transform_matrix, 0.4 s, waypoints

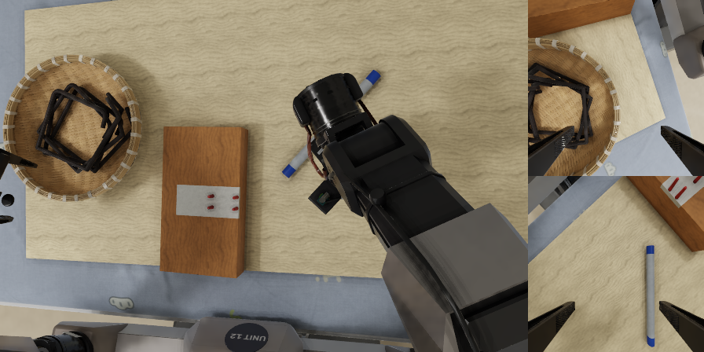R 303 -207 137, -1 0 -100, 69 72 0, 93. L 279 358 170, -13 9 -99, -91 38 16, 93. Camera 297 -206 736, 0 22 -98, -2 -97 -22
right matrix: -0.722 0.691 -0.006 0.303 0.691 0.722 -0.001 -0.207 0.004 -0.005 -1.000 0.137; gripper: 0.093
left matrix: -0.390 -0.911 -0.132 0.279 -0.920 0.381 0.087 0.358 -0.030 0.155 -0.987 0.170; gripper: 0.093

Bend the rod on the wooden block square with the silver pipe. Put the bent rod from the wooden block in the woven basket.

right matrix: -0.722 0.692 -0.008 0.303 0.692 0.722 -0.006 -0.207 0.002 -0.009 -1.000 0.137; gripper: 0.094
left matrix: -0.390 -0.909 -0.146 0.276 -0.921 0.381 0.087 0.358 -0.023 0.168 -0.986 0.167; gripper: 0.094
